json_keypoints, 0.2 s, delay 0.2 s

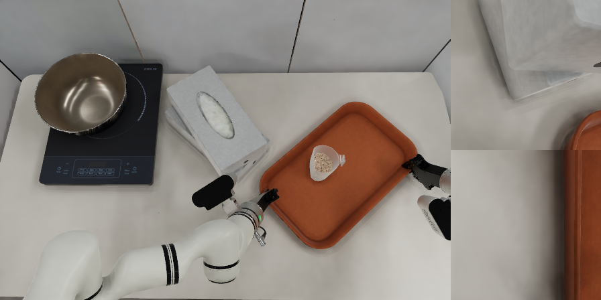R 441 -428 26, 51 17 -85, 65 57 50, 8. L 369 -72 27, 50 -30 -81, 34 -80 50, 11. Camera 158 -1 858, 37 3 -93, 1 -100 -3
{"right": {"points": [379.9, -447.7, 127.3, 431.2, -435.6, 18.6, 449.8, -419.4, 32.9]}, "left": {"points": [309.6, -35.7, 124.9, 374.7, -83.9, 35.0, 364.3, -59.3, 19.6]}}

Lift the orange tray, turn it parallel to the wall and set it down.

{"right": {"points": [377.7, -447.3, 139.3, 431.8, -433.0, 32.7, 444.9, -421.7, 42.7]}, "left": {"points": [308.3, -34.6, 136.4, 371.6, -78.3, 43.8, 364.8, -62.3, 33.8]}}
